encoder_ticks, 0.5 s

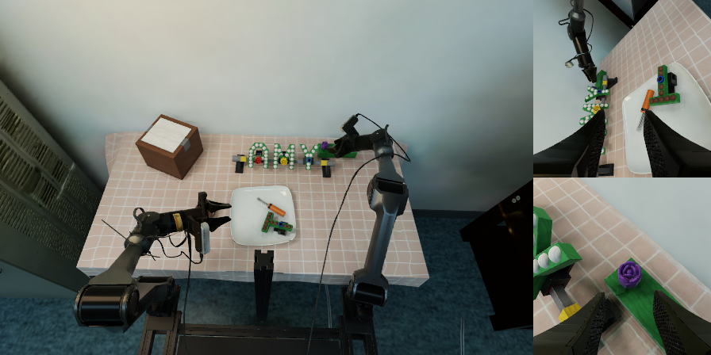R joints -12 139 -116 48 58 -83, 569 -277 85, 45 54 -71, 76 -64 -1, 43. L joints 3 63 -22 92 -64 -4, 205 109 208, 38 -87 -32, -64 0 -77, 34. Camera -190 -1 1019, 54 -1 -84, 1 -100 2
1913,3631,731,2595,2705,1099,43,2078,2762,1798,3097,1324,1998,34

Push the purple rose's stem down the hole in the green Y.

1972,3671,722,2600,2596,1149,44,2078,2762,1798,3097,1324,1998,35
